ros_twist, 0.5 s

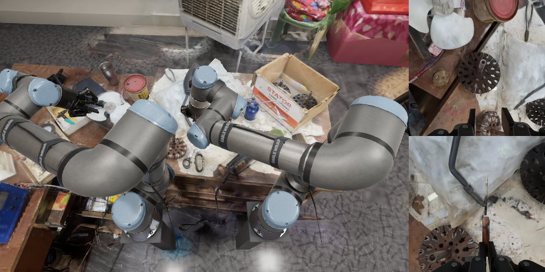R 388 40 186, 14 15 -98, -5 -99 -16, 7. L 398 428 262, 29 -48 -83, 47 -68 56, 32. Camera -187 -4 1056, 49 0 -87, -1 -100 -1

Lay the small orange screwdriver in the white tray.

right_twist: {linear: {x: -0.022, y: 0.232, z: 0.010}, angular: {x: 0.88, y: 0.16, z: 0.67}}
right_gripper: {position: 0.000}
left_twist: {linear: {x: -0.019, y: -0.163, z: -0.024}, angular: {x: -0.20, y: -0.15, z: -0.05}}
left_gripper: {position: 0.032}
